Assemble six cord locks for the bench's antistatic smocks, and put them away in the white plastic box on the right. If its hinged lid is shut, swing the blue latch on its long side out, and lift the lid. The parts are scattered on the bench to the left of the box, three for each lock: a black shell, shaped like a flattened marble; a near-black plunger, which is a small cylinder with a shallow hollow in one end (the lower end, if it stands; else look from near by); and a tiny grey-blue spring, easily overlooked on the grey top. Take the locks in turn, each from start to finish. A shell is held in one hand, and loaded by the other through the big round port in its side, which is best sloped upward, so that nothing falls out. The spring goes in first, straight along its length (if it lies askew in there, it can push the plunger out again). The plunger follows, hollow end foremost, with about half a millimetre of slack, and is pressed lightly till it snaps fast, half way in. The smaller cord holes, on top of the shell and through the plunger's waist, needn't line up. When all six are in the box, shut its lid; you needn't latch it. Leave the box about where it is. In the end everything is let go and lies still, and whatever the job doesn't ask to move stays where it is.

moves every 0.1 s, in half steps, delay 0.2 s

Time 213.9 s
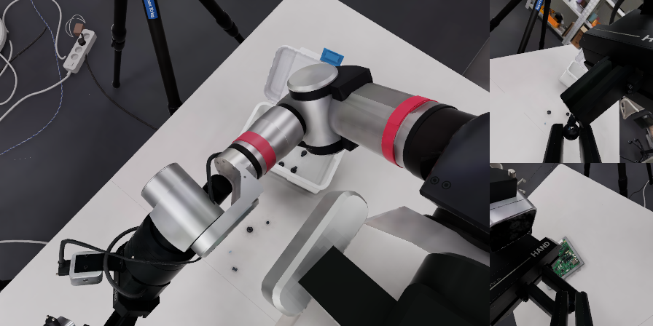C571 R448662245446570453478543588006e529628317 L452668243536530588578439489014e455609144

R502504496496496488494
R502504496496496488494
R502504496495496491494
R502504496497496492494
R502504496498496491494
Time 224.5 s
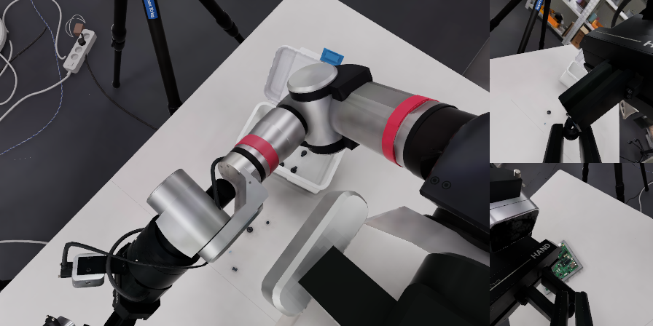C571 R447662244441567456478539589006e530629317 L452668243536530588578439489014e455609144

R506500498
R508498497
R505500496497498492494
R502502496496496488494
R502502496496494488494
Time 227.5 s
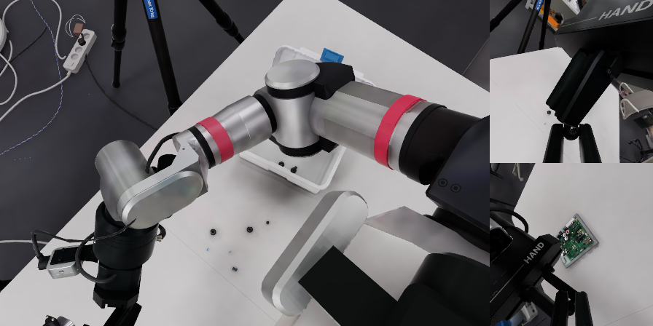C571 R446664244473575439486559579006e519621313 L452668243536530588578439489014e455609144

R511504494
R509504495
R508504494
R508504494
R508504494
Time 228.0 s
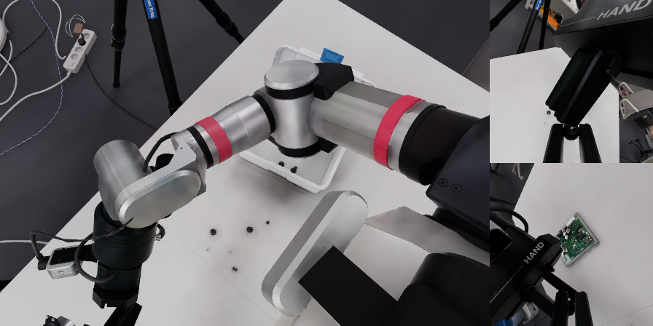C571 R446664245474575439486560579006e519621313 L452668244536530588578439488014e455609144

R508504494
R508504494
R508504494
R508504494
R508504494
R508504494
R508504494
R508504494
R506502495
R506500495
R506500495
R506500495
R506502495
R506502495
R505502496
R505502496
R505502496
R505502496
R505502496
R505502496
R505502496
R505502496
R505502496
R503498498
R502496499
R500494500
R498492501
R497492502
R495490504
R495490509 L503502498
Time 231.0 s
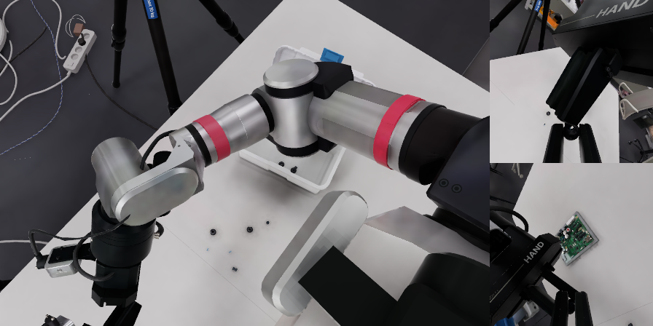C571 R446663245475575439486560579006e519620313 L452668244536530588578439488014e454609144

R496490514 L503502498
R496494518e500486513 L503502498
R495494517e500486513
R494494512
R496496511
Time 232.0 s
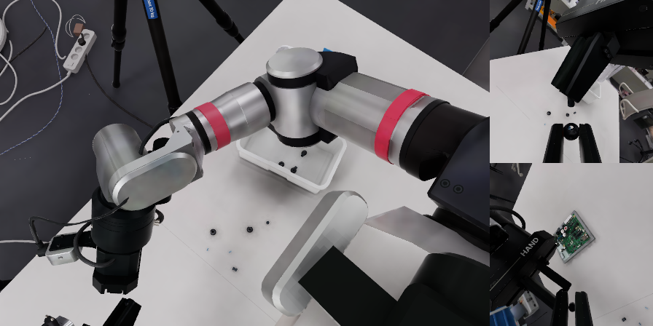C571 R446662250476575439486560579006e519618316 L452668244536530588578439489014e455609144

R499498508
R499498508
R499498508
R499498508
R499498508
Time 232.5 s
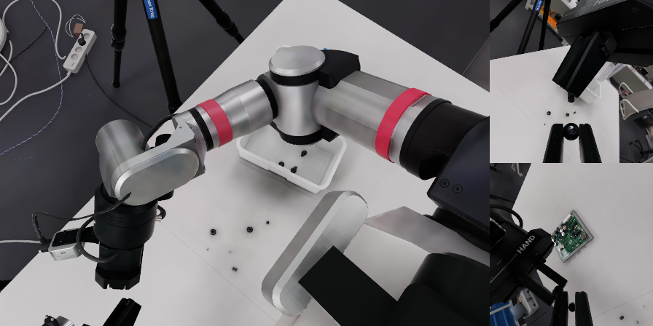C571 R447662251476575439486560579006e520618317 L452668244536530588578439489014e455609144

R499498508
R499498508
R499498508
R499496508
R498496507
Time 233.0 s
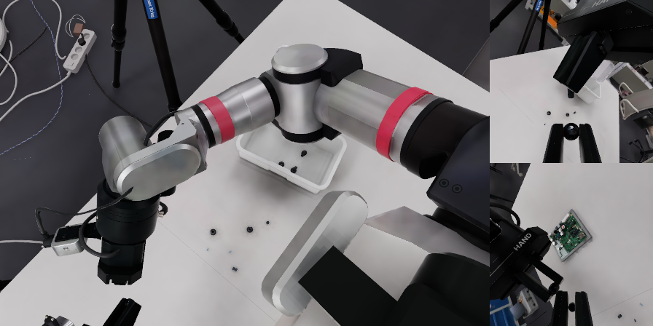C571 R448663253476575439486560579006e521618318 L452668244536530588578439488014e455609144

R497496502
R497498502
R497498502
R496496501
R497498502
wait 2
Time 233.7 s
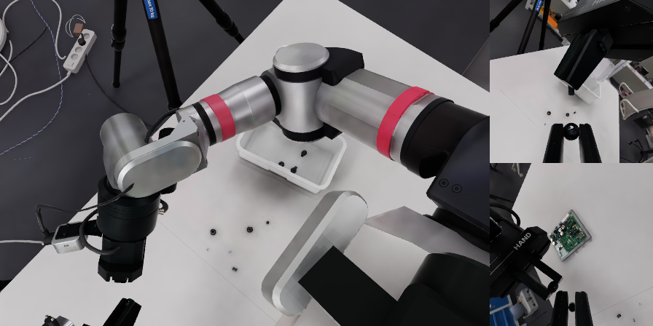C571 R448662254476575439486560579006e522618318 L452668244536530588578439488014e455609144

hold
R496498488506504513494
R493496478511510527494
R499496480508504519494
R499498483509504518494
R494496482511508524494
R501498479508504519494
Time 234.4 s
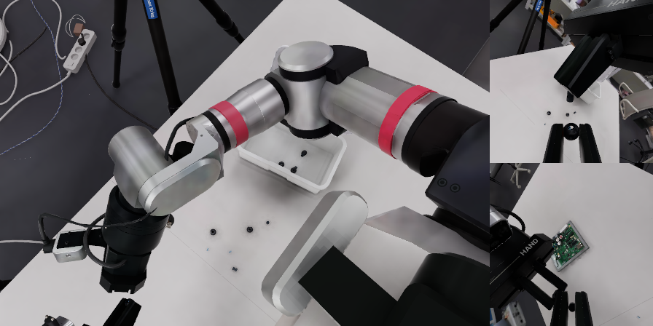C571 R446661251462574445482553583006e524620320 L452668244536530588578439488014e455609144

R502502486507504515494
R503506488506506518494
R506506482506506518494
R508508484506504518494
R508506484503502510494
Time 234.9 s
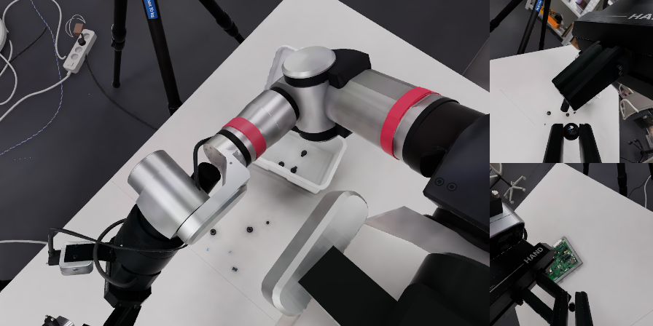C571 R445661248446570453479543588006e527623320 L452668244536530588578439488014e455609144

R510508487
R507506489
R508508491e509522485
R507504492e509522485
R507502492
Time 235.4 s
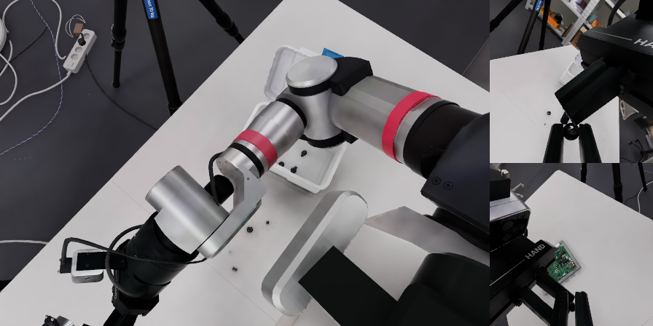C571 R447663246441568456478539589006e530627319 L452668244536530588578439488014e455609144

R505500493
R507500492
R508498494
R508496494500498497494
R508496491499496496494
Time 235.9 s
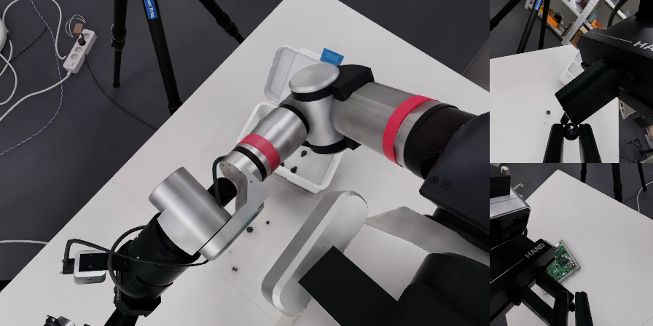C571 R447663246441568457479539590006e531629317 L453668243537530588578439488014e455609144

R507496489e501508492
R505496491495496494494e499508493
R503498490493496491494
R503500490493496488494
R503500490494494489494
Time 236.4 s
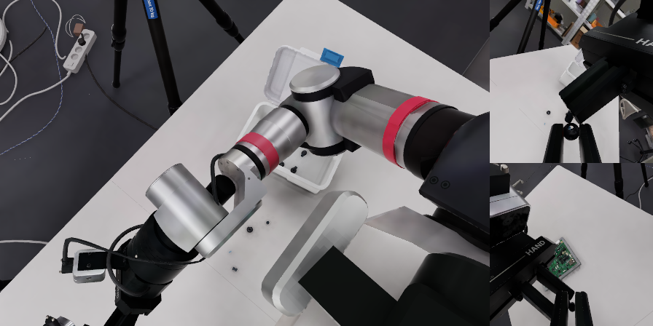C571 R448663246444570455479540589006e531629317 L452668243536530588578439488014e455609144

R503498490494494489494
R503500490494496489494
R503500490494496489494
R503500490495494491494
R503500490495494491494
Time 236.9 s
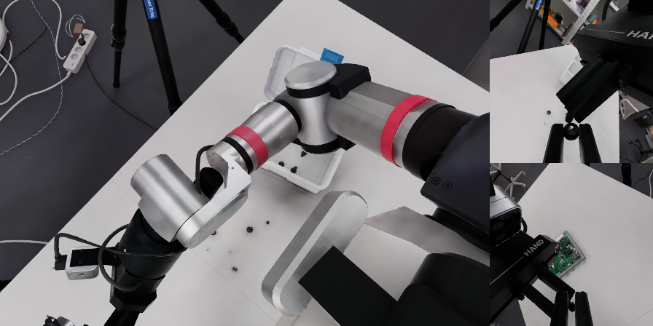C571 R447663246452572451481546587006e528627317 L452668243536530588578439489014e455609144

R503500490495496491494
R504500489495496491494
R504500489495496491494
R504500489495496491494
R504500489495496491494
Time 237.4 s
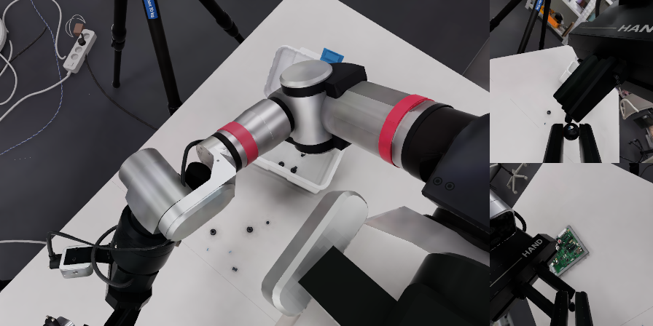C571 R447664246459574447482550585006e526625316 L452668243536530588578439489014e455609144

R504500489495494491494
R504500489494494492494
R504500489494496492494
R504500489495496491494
R504502489497496492494
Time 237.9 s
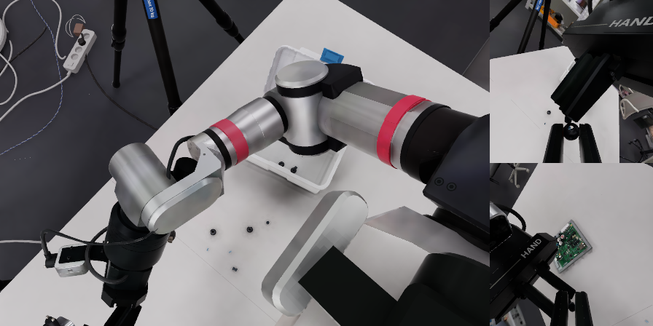C571 R447664246465575444483554582006e523624315 L452668243536530588578439489014e455609144

R504502489497496492494
R504500489497496492494
R504500489497496492494
R504502489496496495494
R504502489496496495494e489488499
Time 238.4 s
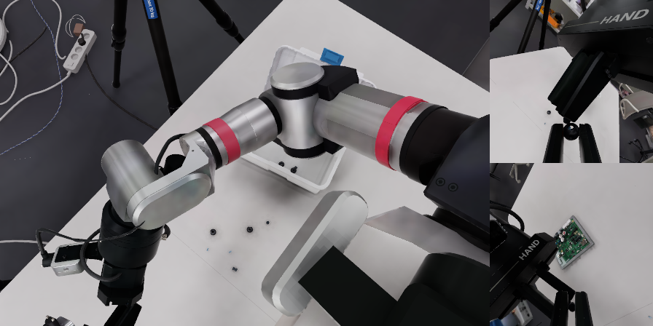C571 R446664246470576442485557581006e521623314 L452668243536530588578439489014e455609144

R504502489497496492494e487484500
R505502491497496492494
R507500489498496497494
R510500490
R510500490
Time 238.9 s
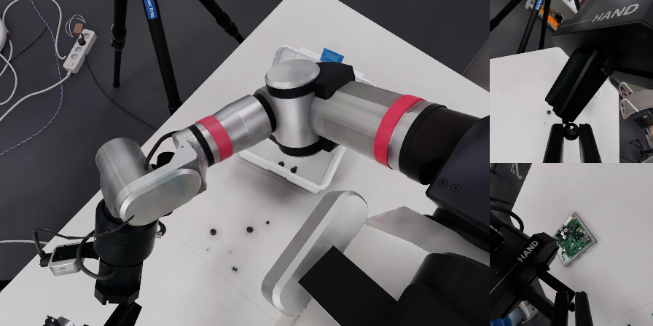C571 R446665246474575440486559580006e520621313 L452668243536530588578439489014e455609144

R507502489
R507502489
R508502491
R507502492
R507502492
R507502492
R507502492
R507502492
R507502492
R507502492
R507502492
R507502492
R507500492
R505496493
R505498493
R505498493
R505498493
R505498493
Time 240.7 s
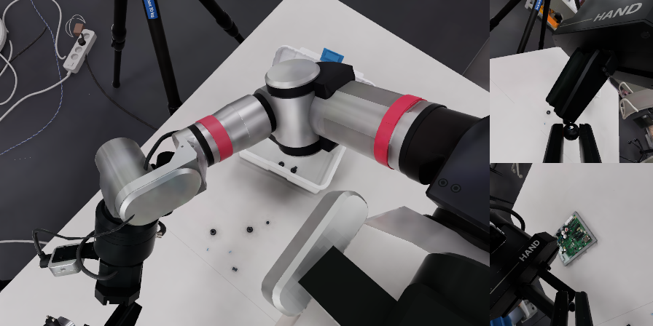C571 R446664246474575439486559579006e519621313 L452668243537530588578439488014e455609144

R505498493
R505498493
R505500493
R505500493
R505500493
R505500493
R505500493
R505500493
R505500493
R502496496
R500494497
R499492498
R495494504
R494492502
R490490500
R491490507
R495494517
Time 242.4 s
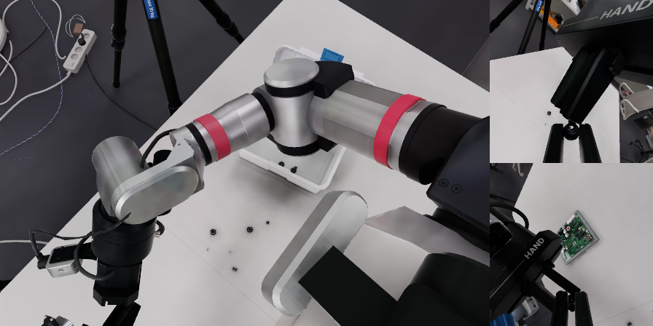C571 R446663245476575439485560579006e519620313 L452668244536530588578439489014e454609144

R496496514
R497496515e499486511
R497496515e500486513
R494498518
R496500514
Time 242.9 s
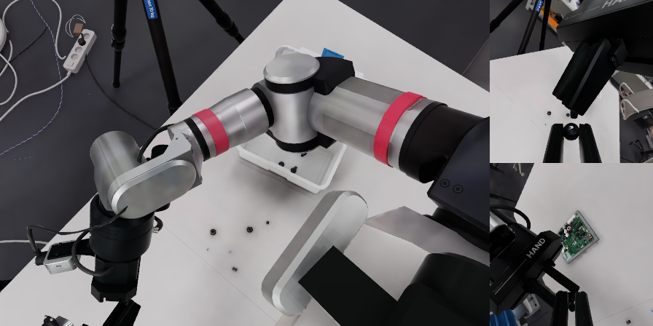C571 R446661247476575438485560579006e519618314 L452668244536530588578439489014e454609144

R497500515
R498500514
R498500514
R500500513
R500500513
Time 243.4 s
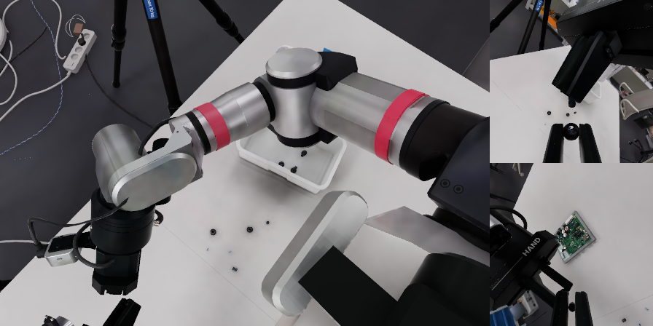C571 R446662249476575438485560579006e519618316 L452668244536530588578439489014e454609144

R499500511
R497500510
R499502511
R500502513
R499500511
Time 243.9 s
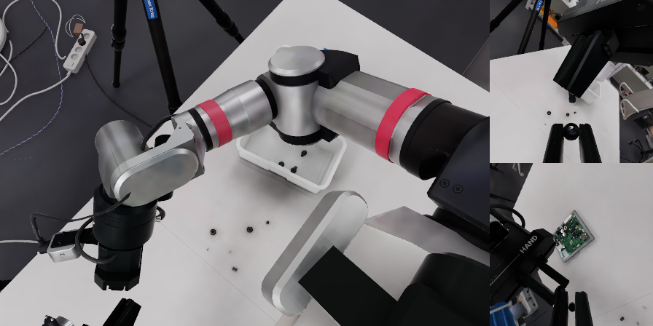C571 R447662251476575438485560579006e520618317 L452668244536530588578439489014e455609144

R499500511
R499500511
R500500513
R499500511
R497500510
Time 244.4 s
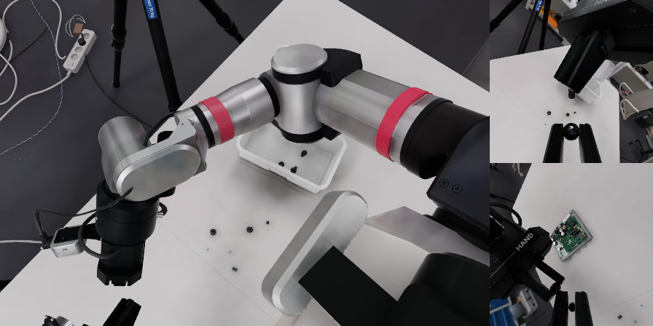C571 R447662253476575438485560579006e521618318 L452668244536530588578439489014e455609144

R498500507
R497500505
R497500505
R497498505
R498500504
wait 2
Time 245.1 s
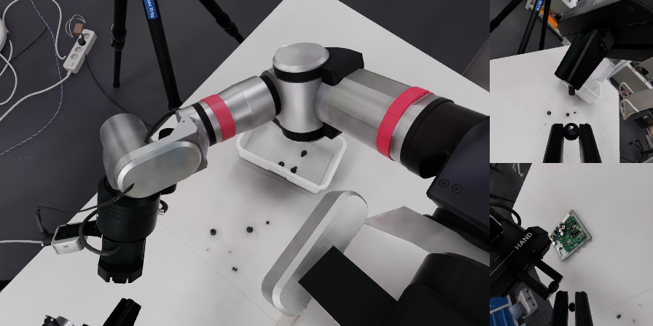C571 R447662254476575438485560579006e522618318 L452668244536530588578439489014e455609144

hold
R494498489506506513494
R491496479511510527494
R501496479506504518494
R501498482508504517494
R492496481511510524494
R498496478508504519494
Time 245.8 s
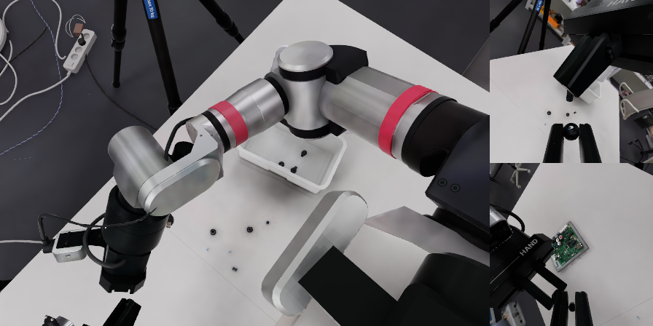C571 R446661251462574445482553583006e524619320 L452668244536530588578439489014e455609144

R502500483507504515494
R502504483506506518494
R507504477506504518494
R505504478505504516494
R505502483503502510494
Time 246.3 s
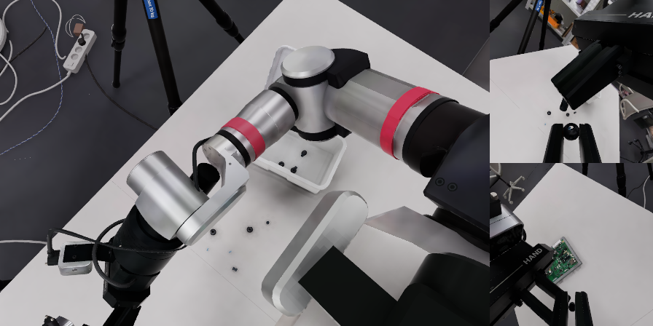C571 R445661248446570454479542588006e527622320 L452668244536530588578439489014e455609144

R508506488
R507506489e509522485
R507508489e510524484
R505506491
R507504492
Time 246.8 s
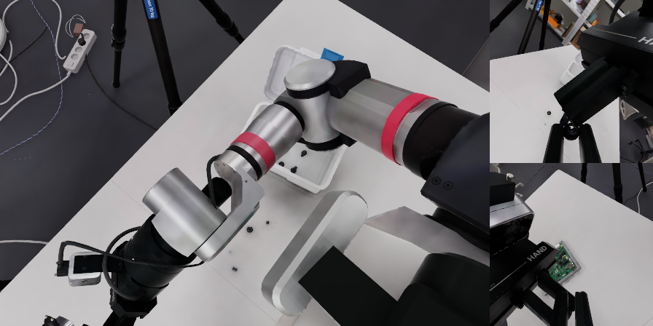C571 R446663245441568456478539590006e529627317 L452668243536530588578439489014e455609144

R508500494
R509500493
R509500493
R508500491e505514491
R508498491498498497494e504512489
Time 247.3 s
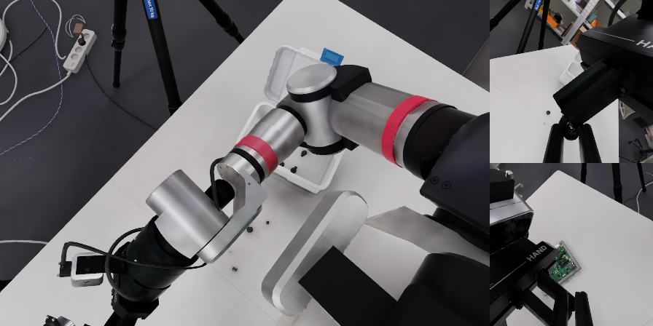C571 R446663245440568457479538590006e530629317 L453668243537530588578439488014e455609144

R507496489496498495494
R507494489496496495494
R507496489495494494494
R506498488494494489494
R502502496496496488494
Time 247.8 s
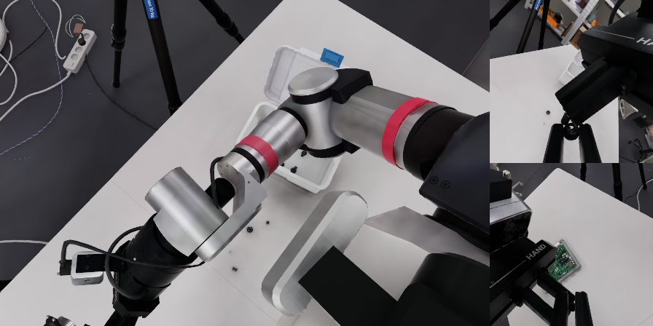C571 R447662245443569455478540589006e530630316 L452668243536530588578439488014e455609144

R500502497496496488494
R500502497496496488494
R500502497496496488494
R502502496495496491494
R502502496495498491494
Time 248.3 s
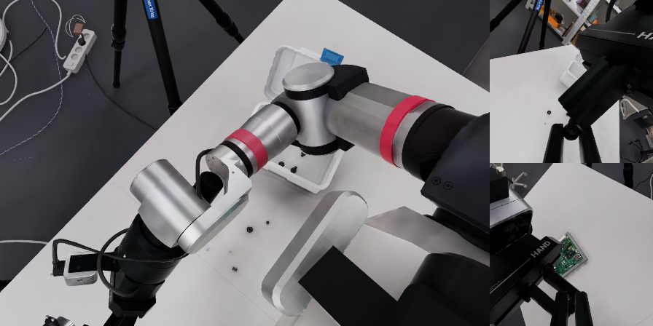C571 R447663244452572450480546586006e527627316 L452668243536530588578439489014e455609144

R502502496495498491494
R502504496498496491494
R501504494498496491494
R502504496495496491494
R502502496495496491494
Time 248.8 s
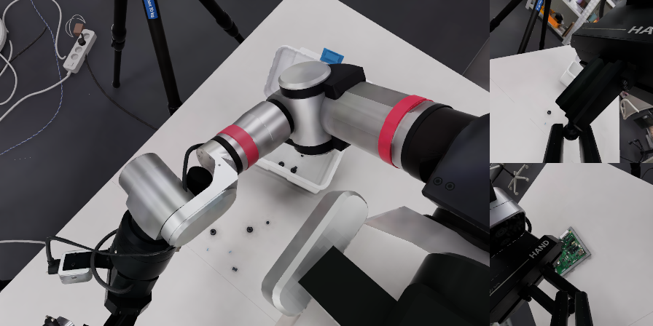C571 R447663244458574447481550584006e525625315 L452668243536530588578439489014e455609144

R502502496497498490494
R502502496498498491494
R502502496497496492494
R502504496495496491494
R502504496495496491494
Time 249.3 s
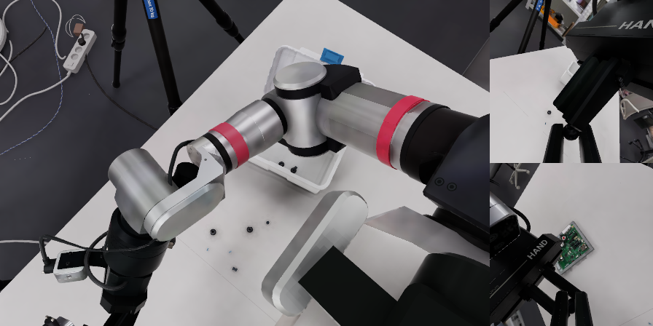C571 R447663244464575444483554583006e523624314 L452668243536530588578439489014e455609144

R500502497497496492494
R500502497498498494494
R500502497498498494494
R499502498498498494494e489486499
R499502498498498494494e487484500
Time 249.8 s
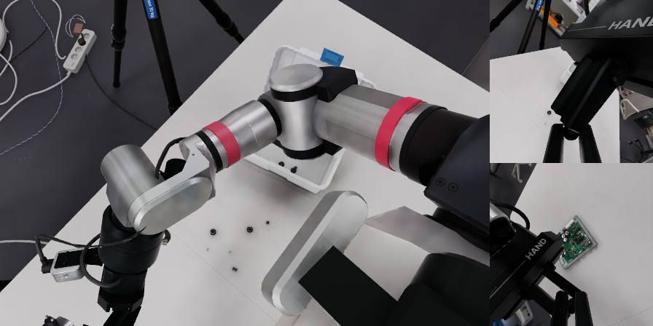C571 R447664244470575441484557580006e521623313 L452668243536530588578439489014e455609144

R498502497499498496494
R498502497499498496494
R499502498499498496494
hold
R502502499
